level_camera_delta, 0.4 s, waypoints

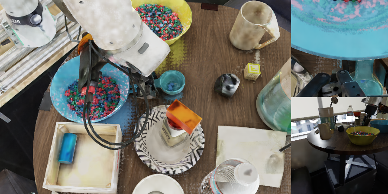R 17 543 304, 30 95 2, -5 -1 100, 42. Camera 567, 0 89 45, 100 0 0

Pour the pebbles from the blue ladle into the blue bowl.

R496502502499500499501
